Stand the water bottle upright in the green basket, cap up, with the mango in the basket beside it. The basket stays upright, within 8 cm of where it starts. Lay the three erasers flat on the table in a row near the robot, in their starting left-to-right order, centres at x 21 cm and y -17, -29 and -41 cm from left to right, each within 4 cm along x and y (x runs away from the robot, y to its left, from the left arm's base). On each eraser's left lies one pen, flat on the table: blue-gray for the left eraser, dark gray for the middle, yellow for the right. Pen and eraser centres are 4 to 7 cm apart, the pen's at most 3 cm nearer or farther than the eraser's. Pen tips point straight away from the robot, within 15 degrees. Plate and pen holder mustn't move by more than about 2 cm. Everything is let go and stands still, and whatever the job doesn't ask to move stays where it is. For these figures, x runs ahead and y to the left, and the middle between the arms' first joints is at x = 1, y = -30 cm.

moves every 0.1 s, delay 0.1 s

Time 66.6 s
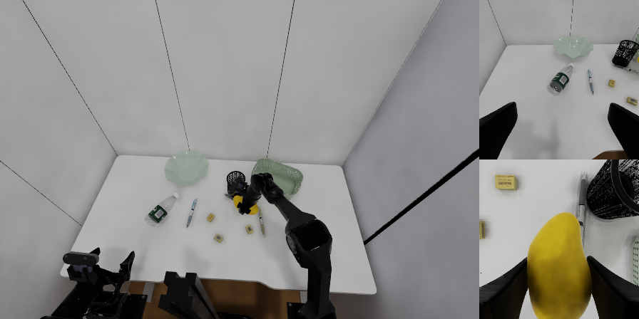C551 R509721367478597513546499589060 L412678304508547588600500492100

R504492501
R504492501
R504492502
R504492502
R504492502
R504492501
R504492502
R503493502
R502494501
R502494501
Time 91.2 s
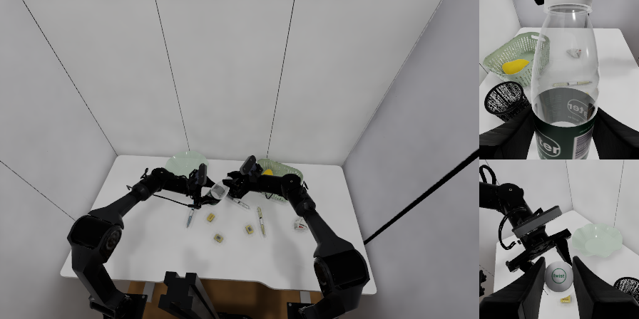C551 R490667364413534536543517589030 L483691362585551508507505400054

R499508500499500499492
R499508500499500499492
R499508500
R499508500
R499508501
R499507501
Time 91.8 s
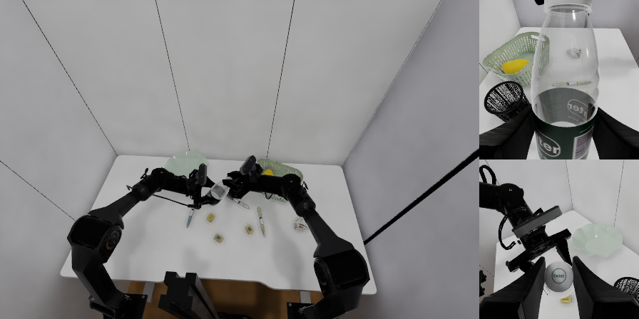C551 R490667364413534536543517589030 L483691362585551508507505400054

R499506500
R499507501
R499506501
R499506500
R499506500
R499507500
R499507501
R499506500
R499506500
R499507500 L500499501500500500528
R499507500 L500499501500500500528
R499504501 L500500500501501501517
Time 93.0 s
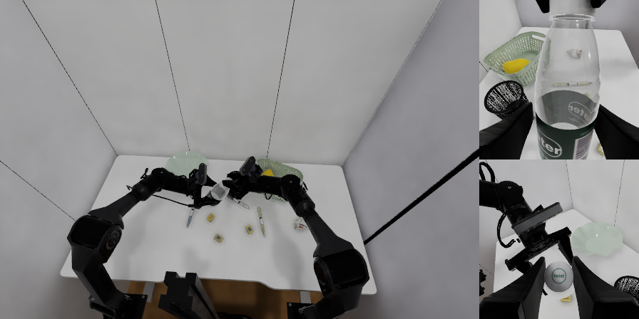C551 R490669364413535535543518589030 L483690363586551509509503400071

R500496502 L499503497502502502500
R501491502 L499504497502503502500
R500491502 L499504496502503502500
R500491502 L499504496502503502500
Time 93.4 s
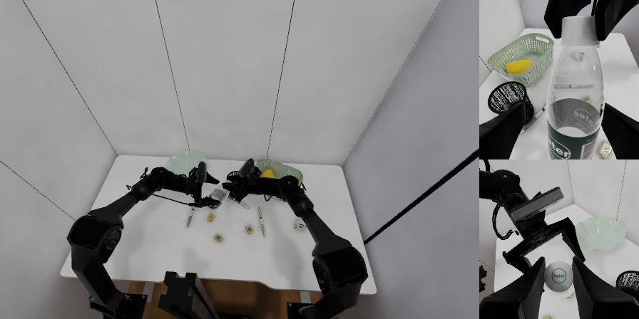C551 R490671364413537534542519589030 L483690364586550511511503401081

R511489505 L489499494502503502500
R522487507502502501490 L479494492502504502500
R539485518500506496490 L459491486498500505500
R552484528498511491490 L442493481495496509500
R561482537496517487490 L431504474489487514500
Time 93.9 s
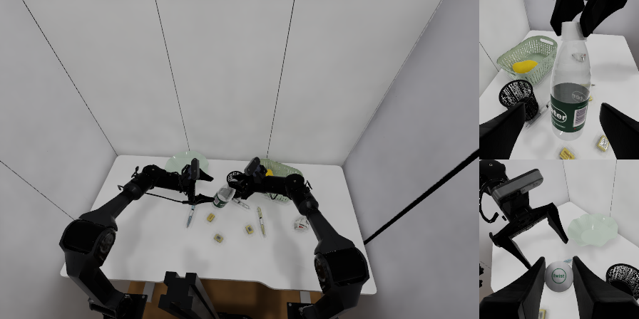C551 R498672367416540536546518587030 L475684364585550514514503401081

R565483542495521485490 L426513470486480517500
R566485544494525484490 L425522468484474519500
R567489546493527484490 L424526468483470519500
R568491547494530485490 L422527470485466519500
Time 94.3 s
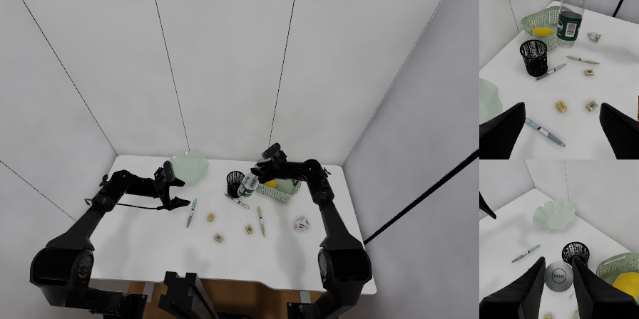C551 R519669379434557549566513574030 L452684357571565527541494409081

R569490548495532486490 L421527471486463518500
R568489547497534487490 L423526471488463517500
R567488546500535488490 L424525472489463516500
R559489540502531491490 L434522475491468514500
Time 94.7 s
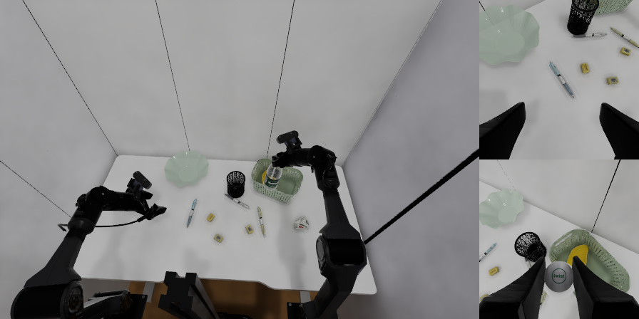C551 R540670393464572559588505547030 L427689349543579543578492437081

R552490535504528493490 L442520478492473512500
R537495525505519495490 L456517482493481510500
R525498517505513497490 L467515485494486508500
R515493511506507499490 L480513489496494506500
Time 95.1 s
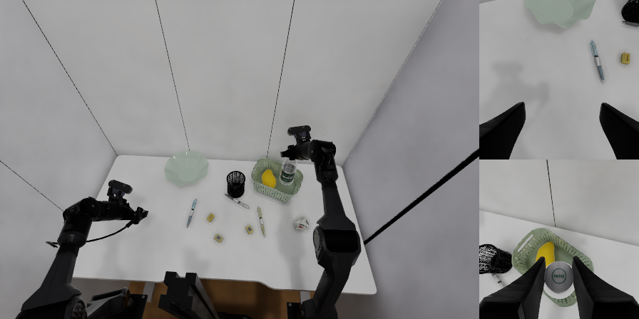C551 R554673402487576563597497523030 L410692345520585548594497467081

R510488509507505500490 L488511491497499505500
R508485508507503500490 L493509493497502505500
R508484508507503499490 L495509494497503505500
R508484507507503499490 L496509494497504505500
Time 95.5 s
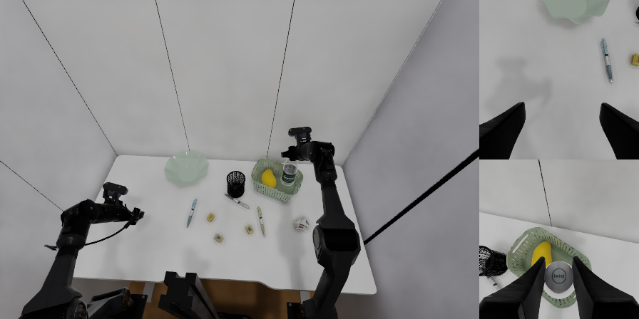C551 R556674402489576563598497521030 L407693344516586549596498473081

R508484507507503499490 L496508494497504504500
R507484507507503499490 L496508494497504504500
R507484507507502499490 L496509494497504504500
R507484507507502500490 L497509494497504504500
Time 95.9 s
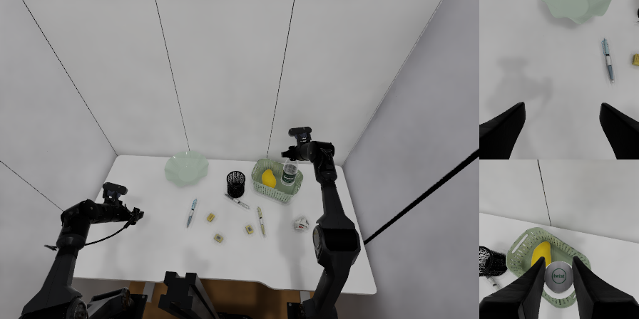C551 R556674402489576564598497520030 L407693344515586549596498474081

R506484507507502500490 L497508494497504504500
R507484507507502499490 L497508494497504504500
R507484507507502499490 L497508494497505504500
R507483507507502500490 L497509494497504504500
R507495507507502500490 L497509494497504504500
R507507508507502499490 L497508494497504504500
R507523508507502500490 L497508494497504504500
R506531509508501500490 L497509494497504504500
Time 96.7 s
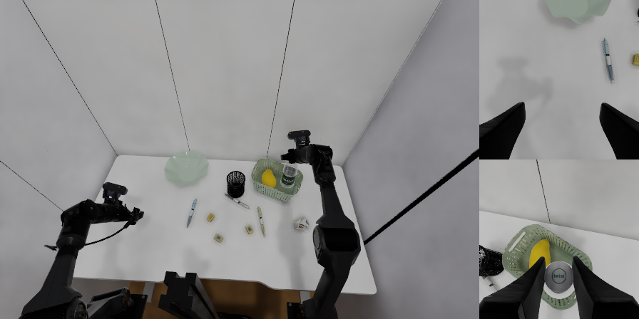C551 R556681402489577562598497520030 L407693344515586549596498474081

R506529509509501500490 L497509494497504504500
R506524510510502500490 L497508494497504504500
R507516512510502499490 L497508494497504504500
R507512512509503499490 L497508494497504504500
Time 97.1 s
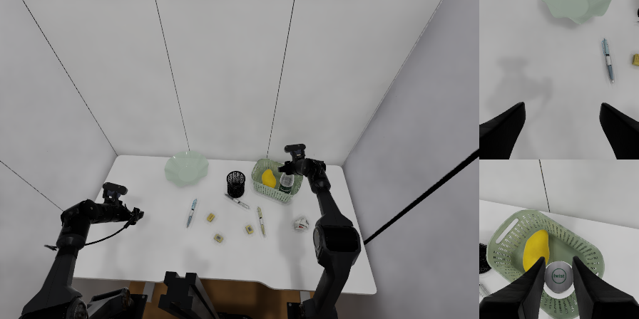C551 R556698402488577562598498521030 L407693344515586549596498474081

R507505512508502499490 L497509494497504504500
R507508509506502499490 L497509494497504504500
R506507506504501498490 L497507495498504504500
R506507504 L497506496498504503500
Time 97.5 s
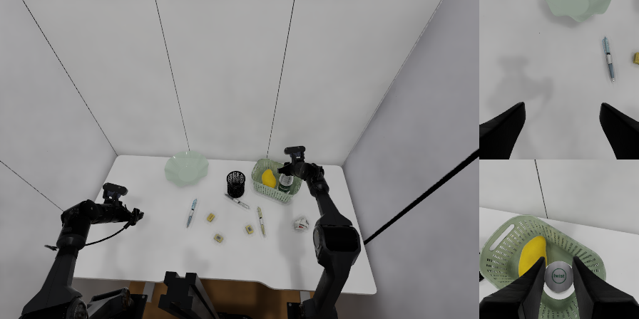C551 R556699404489573568598497519030 L407693343515586548596498473081

R506507503 L497506496498504503500
R506507502 L498506496498503503500
R505507502 L498506496498503503500
R505507502 L498506496498503503500
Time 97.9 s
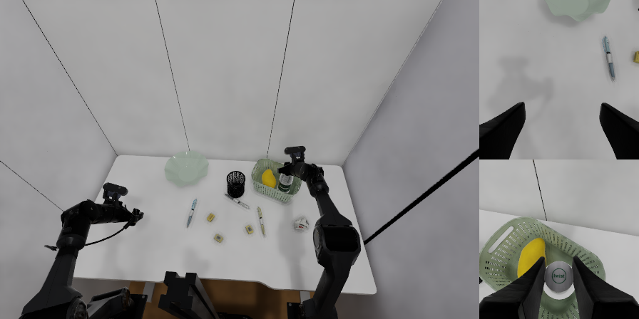C551 R556699404489572569598497519030 L406693343515586548596499472081

R505507502 L498506496498503503500
R505507502 L498506496498503503500
R506507502 L498506496498503503500
R505506501 L497506496498503503500
R504506500 L497506496498503503500
R504506500 L498505497498502502500
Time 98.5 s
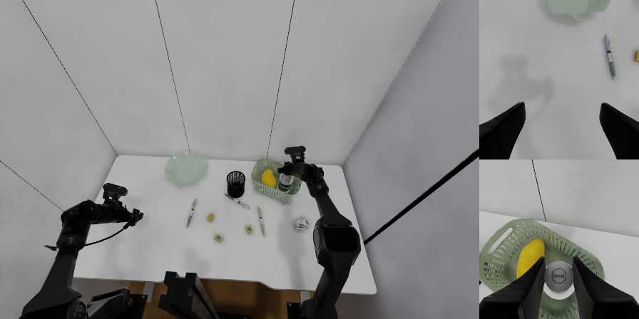C551 R556699405490571570598496518030 L406694343514587548596499472081

R504506500 L499504497498502502500
R504506500 L499504497498502502500
R504506500 L499504497499502502500
R504506500 L499504498
R504506500 L499504498
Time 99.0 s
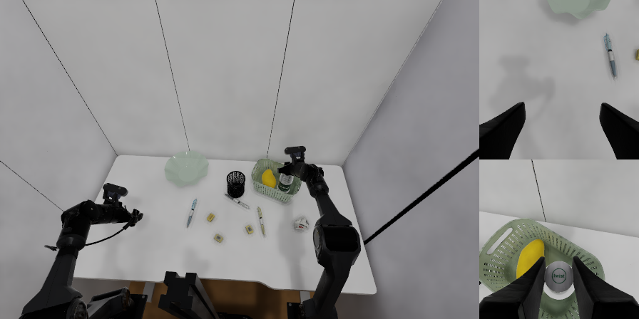C551 R556699405490571570598496518030 L406694343514587548596500472081

R503506500 L499504498
R503505500 L499504498
R503505500 L499504498
R503505500 L499503498
R503505500 L499503498
R503505500 L499503499
R503505500 L499502499
R503504499 L499502499
R503504499 L499503499
R503504499 L499502499
R503504500 L499502499
R503504499 L499503499
R503504499 L499503499
R503504499499500499531 L511507502495505500495
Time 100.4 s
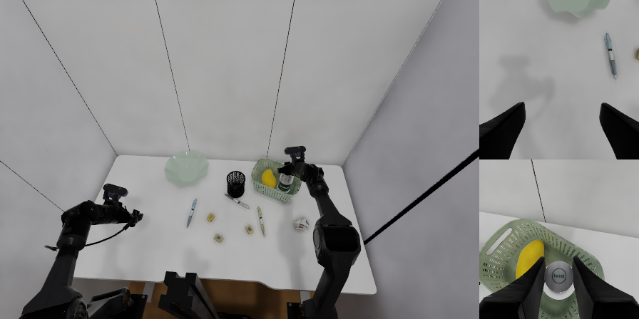C551 R557699405490571570598496518030 L406694343514587547596500472081

R503504499499500499531 L523512505491509498495
R502492494499500500521 L543520512484513498490
R498470490 L557525516479516498490
R496456475502500502500 L567529519478516502490
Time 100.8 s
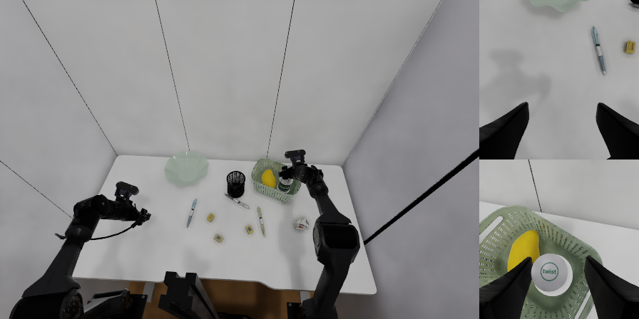C551 R559705403491574566598494519059 L416698345520591536592495462071

R495448460501500503500 L570531520478515505490
R492458443497500503500 L571532520481512508490
R489471431493500502500 L571532520484509510490
R487485425491499501500 L569531520489506511490
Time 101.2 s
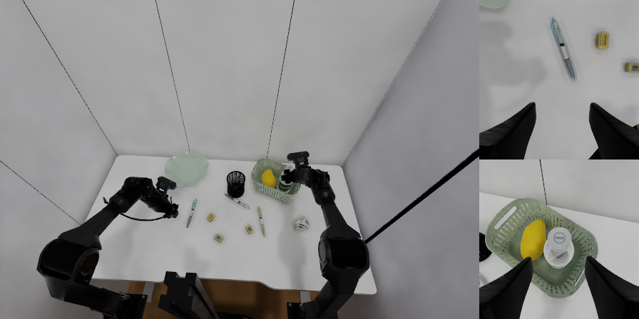C551 R558696390491577563598495520059 L440708352519597512585489449056

R485493423491498501500 L567530520492504512490
R484496424492497501500 L558527518495501511492
R484497424493497500500 L550524516498500510495
R485497427494496500500 L535518511499499507500
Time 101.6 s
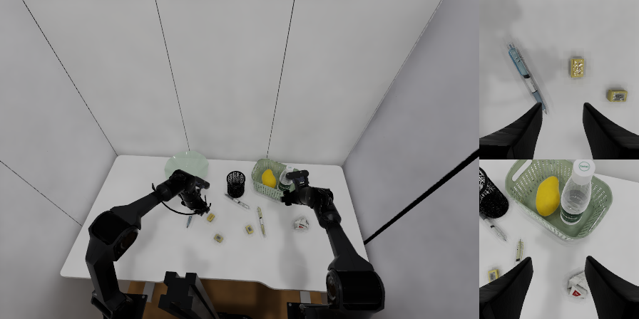C551 R554697364491585552597496524059 L464718359509600504584495446043

R486497429495496500500 L525513508500499506500
R488497439497496500500 L512507504500500504500
R489496448499496501500 L504503502500501503500
R491494462500497501500
